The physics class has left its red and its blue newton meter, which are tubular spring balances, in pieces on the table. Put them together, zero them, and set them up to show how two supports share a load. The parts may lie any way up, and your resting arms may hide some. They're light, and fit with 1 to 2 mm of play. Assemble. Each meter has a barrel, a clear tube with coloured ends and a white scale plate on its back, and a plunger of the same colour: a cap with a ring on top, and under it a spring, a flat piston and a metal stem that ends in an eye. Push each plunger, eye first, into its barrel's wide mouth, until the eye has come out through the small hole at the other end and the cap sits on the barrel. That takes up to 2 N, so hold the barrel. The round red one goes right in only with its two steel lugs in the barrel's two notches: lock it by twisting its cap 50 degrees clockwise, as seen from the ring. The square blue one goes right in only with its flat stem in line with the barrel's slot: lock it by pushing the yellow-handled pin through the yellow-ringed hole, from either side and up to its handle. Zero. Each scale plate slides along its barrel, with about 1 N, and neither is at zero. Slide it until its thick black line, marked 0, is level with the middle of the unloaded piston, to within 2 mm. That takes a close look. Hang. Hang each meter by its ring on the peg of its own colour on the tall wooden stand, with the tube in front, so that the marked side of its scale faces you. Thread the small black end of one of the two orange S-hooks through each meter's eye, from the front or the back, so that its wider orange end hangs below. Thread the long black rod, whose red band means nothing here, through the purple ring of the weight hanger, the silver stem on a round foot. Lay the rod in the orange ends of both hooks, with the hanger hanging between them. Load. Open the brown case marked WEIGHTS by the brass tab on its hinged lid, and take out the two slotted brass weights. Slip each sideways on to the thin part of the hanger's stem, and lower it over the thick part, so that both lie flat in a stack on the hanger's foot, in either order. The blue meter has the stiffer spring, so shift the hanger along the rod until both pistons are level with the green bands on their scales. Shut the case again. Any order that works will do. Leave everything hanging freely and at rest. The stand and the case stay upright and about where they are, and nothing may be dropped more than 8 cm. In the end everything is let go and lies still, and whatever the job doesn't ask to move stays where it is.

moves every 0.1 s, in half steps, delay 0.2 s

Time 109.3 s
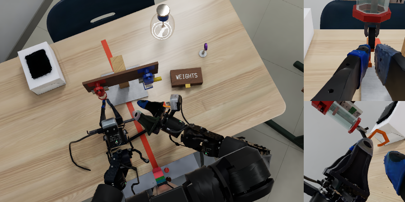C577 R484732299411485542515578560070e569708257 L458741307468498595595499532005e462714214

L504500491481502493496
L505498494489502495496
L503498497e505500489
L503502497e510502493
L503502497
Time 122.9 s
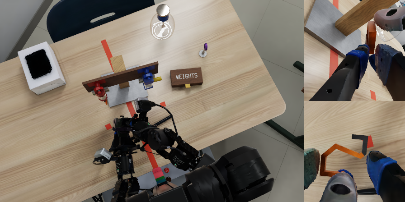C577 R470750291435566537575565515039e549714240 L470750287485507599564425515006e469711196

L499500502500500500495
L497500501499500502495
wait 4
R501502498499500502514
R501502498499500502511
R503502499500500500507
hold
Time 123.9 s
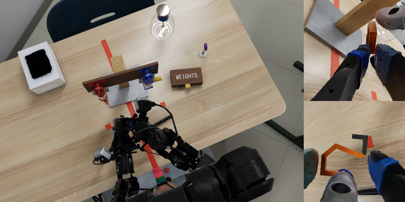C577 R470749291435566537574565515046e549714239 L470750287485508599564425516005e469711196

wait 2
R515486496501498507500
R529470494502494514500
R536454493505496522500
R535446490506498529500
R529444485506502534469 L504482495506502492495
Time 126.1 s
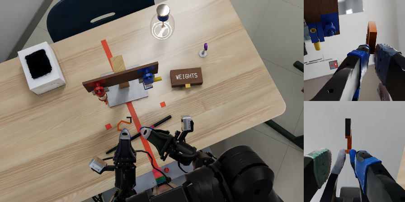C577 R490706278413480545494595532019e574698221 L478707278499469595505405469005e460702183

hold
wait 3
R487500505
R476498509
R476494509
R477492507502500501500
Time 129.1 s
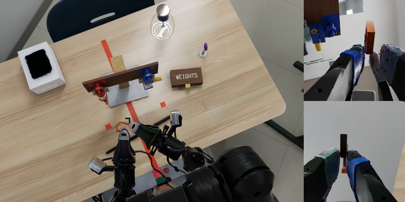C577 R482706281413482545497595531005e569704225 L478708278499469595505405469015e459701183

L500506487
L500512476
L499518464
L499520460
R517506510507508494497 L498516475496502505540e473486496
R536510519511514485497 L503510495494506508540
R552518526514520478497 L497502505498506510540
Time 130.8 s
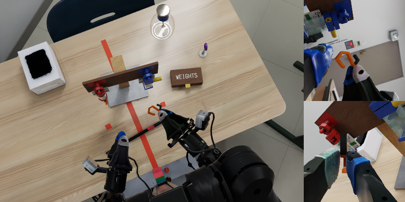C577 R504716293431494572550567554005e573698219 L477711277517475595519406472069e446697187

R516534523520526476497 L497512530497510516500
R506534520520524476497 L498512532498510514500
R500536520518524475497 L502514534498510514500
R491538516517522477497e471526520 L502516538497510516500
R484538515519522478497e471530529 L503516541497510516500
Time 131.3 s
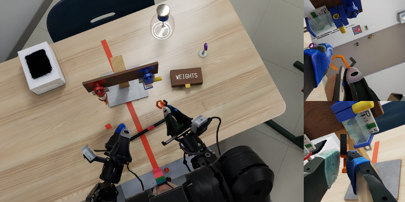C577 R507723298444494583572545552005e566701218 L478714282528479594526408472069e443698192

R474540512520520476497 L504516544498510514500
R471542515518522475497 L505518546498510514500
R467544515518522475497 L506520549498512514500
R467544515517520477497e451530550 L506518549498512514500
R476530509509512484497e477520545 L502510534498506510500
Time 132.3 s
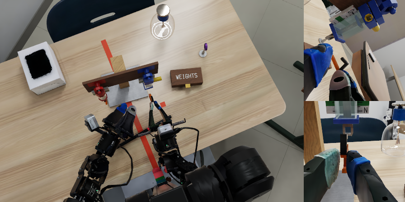C577 R497739305469483593595503532005e547712232 L481723299546493588542414471069e443704205

R498502519e509506528
R490498507 Le519510491
R495502506 Le522512490
R496504509
R495502515 L503504497
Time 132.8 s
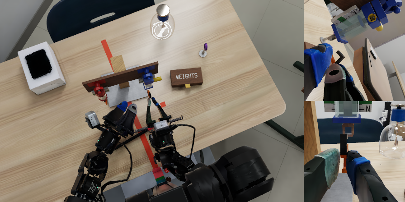C577 R496740308471483594595502530005e545713237 L481722301547493588543415470069e445705206

R496500514
R498502508e506502516
R501504503e506502511 Le515506491
Le514506493
hold
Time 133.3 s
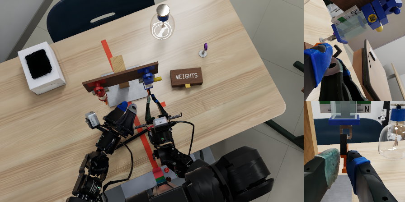C577 R495740311472483594596503529005e545714239 L481723300547493588542414471069e446706206

hold
hold
hold
hold
hold
R499500502
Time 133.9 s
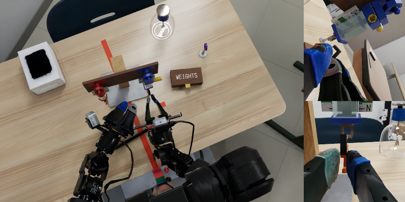C577 R495740311471483594595502530005e545714240 L481723300547493588542414471069e448707205

R500500504
R499498506
R500498509501500498497
R500500509
R500500509
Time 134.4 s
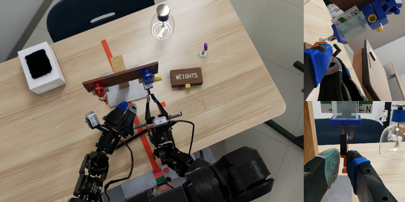C577 R495740311471482594595501530005e545714240 L481723300547493588542414471069e448707205

R499502506
R501502503e504500511
Re505500509
hold
hold
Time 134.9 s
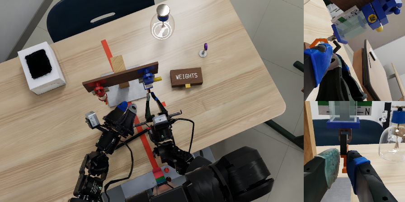C577 R495740312470483594595501530005e546714242 L481723300547493588542414471069e448707205

hold
hold
R500502504
R497502507
R497502507
R497502507
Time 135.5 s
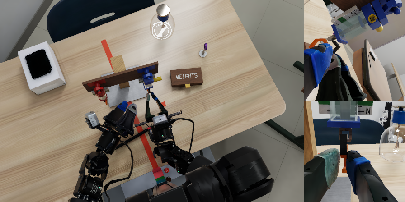C577 R495740313470482594595500530005e546714242 L481723300547493588542414471069e448707205

R500502504
R501502503
R504502502
R505502504
R505502504
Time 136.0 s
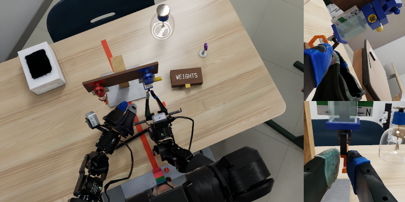C577 R494740314470482594595500530005e546714244 L481723300547493588542414471069e448707205

R505500504
R502500505e505500513
R498502508e501500516
R492498503
R496500500
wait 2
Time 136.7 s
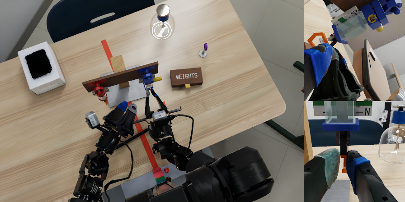C577 R494740316471483594595501530005e546714245 L481723300547493588542414471069e448707205

R496502500
R494504504499500497497
R496504505494500495497
R497502501487500494497
R496498498484498497497
R500502496483498494497
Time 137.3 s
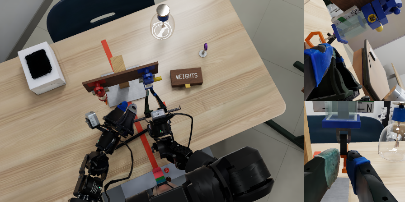C577 R494740317471486595596500529005e546714246 L481723300547493588542414471069e448707205

R501500494483500494497
R501500489483500494497
R501500489482498496497
R502500490482498496497
R502498492490498498497e506498478
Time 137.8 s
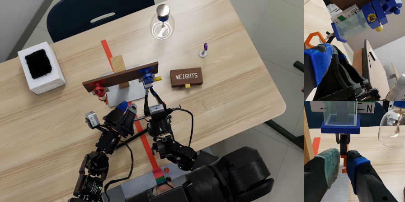C577 R494741317471504596596500529005e551714244 L481723300547493588542414471069e448707205

R499500493e497498479
R506506496
hold
hold
hold
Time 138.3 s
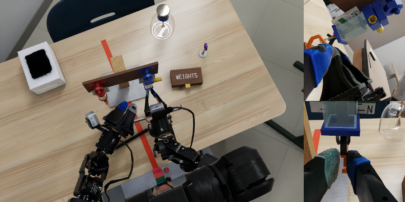C577 R494740316470508595595499530005e553714242 L481723300547493588542414471069e448707205

hold
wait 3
R500500500500500500514
R500500500500500500513
R500500500500500500509
hold
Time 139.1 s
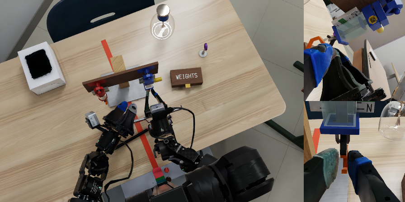C577 R494741316470508595595499530011e553714242 L481723300547493588542414471069e448707205

hold
hold
R507498479
R514496460
R533502462493502497500
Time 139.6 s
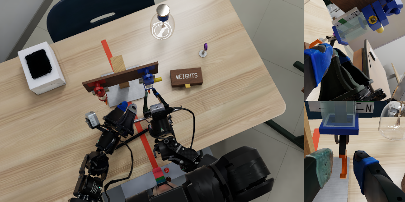C577 R495740315470508595595500530016e554713241 L481723300547493588542414471069e448707205

R546504477486504496500e529484456
R559506505478506494508e532484464
R573512527471510496508
R553500529481506498505
R554502527482506496500
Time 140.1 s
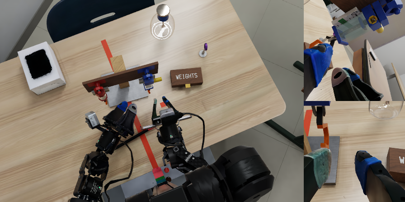C577 R506743311475524594597501526023e560710233 L481723300547493588542414471069e448707205

R558510527473506496500e516490490
R552504526480506495500e505494485
R557502533480510495500
R554508536473506496500
R549500538482506496500
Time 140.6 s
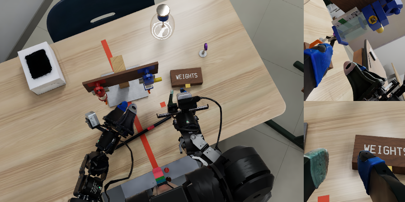C577 R518745317480541589598502521024e566709234 L481723300547493588542414471069e448707205

R543494550486506496500e498506528
R541504554478506496500e491510538
R546500558480508495500
R540502562482508496500
R538506566480506495500
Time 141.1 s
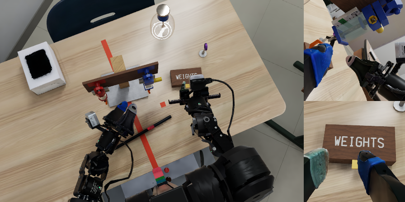C577 R529747326486560579599503515024e567709240 L481723300547493588542414471069e448707205

R540504571480506495500
R541504574478508494500
R539506573478508496500
R535502567480506495500
R526502545488506497500
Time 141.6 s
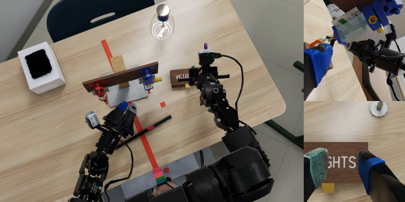C577 R537750341492575566599502510024e566709256 L481723300547493588542414471069e448707205

R521502536490504498500
R516506532487502499500
R515502533487502499500
R513500528492504498500
R511502523492502498500
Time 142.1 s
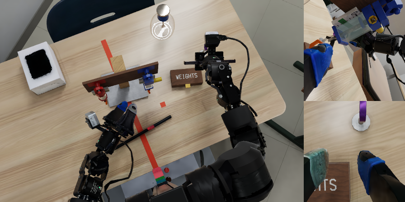C577 R543751352495583556600501506024e563706270 L481723300547493588542414471069e448707205

R508504517495500497500
R510500518495502497500
R509500515
R508498517496502498500
R509500515496502498500
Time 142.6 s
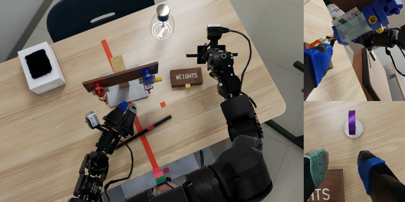C577 R545752356497586552600501504024e561704275 L481723300547493588542414471069e448707205

R506498511
R502498505
hold
hold
R501498503
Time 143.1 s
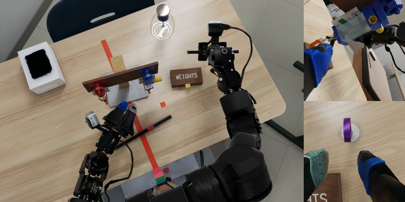C577 R546752357497586550600501504024e560702278 L481723300547493588542414471069e448707205

R501498503
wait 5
R501516512498496499500
R500528520498494499500
R501528518500496500500
R495526511
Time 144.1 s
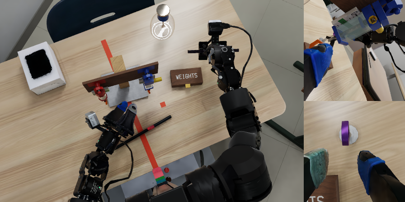C577 R547754359498587550600500505024e560701279 L481723300547493588542414471069e448707205

R493522510
R494518508
R496516509
R495514506500498500500
R495512506
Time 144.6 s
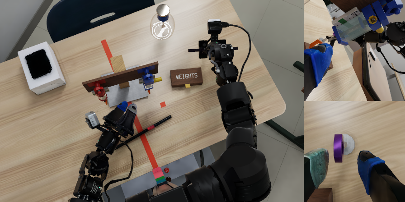C577 R548759362498587549600499506024e556699284 L481723300547493588542414471069e448707205

R495512506
R495512506
R495508502500500500477
R493504501499498502477
R496500500500498500489
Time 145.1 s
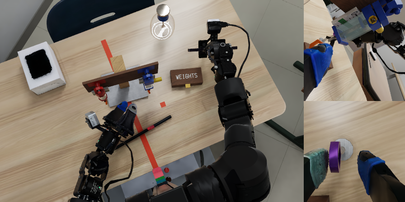C577 R548761364498587549600499507018e554697286 L481723300547493588542414471069e448707205

R496500500502500501495
R496500500502500501495
R496504498500500500495
R497504497
hold
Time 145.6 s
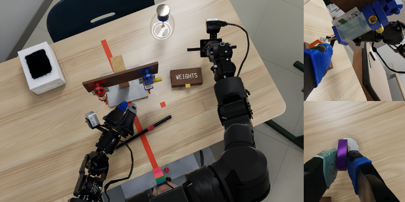C577 R547761364497587549600499508006e553697287 L481723300547493588542414471069e448707205

hold
hold
hold
R503476499
R506452496
R505422489
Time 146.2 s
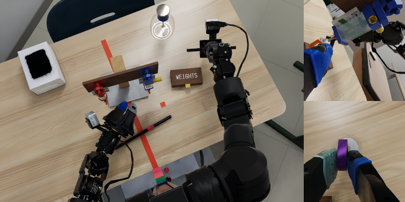C577 R546761363497587549600499508006e554697286 L481723300547493588542414471069e448707205

R510408478
R492428459
R481454445504500502495
R481474441
R477490439502502501495
